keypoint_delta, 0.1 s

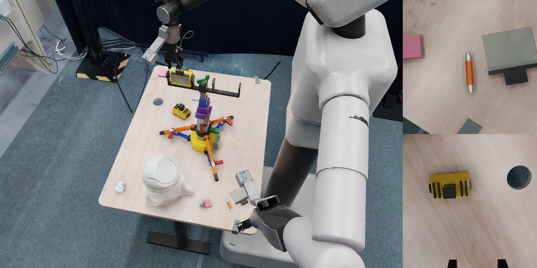R -109 879 988, 0 100 2, -77 -1 64, 37. L 150 1059 396, -17 96 20, 93 9 35, 18. Camera 1121, 0 80 60, 100 0 0

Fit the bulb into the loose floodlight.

R502539500504499493497501498 L485502520507504482516507485
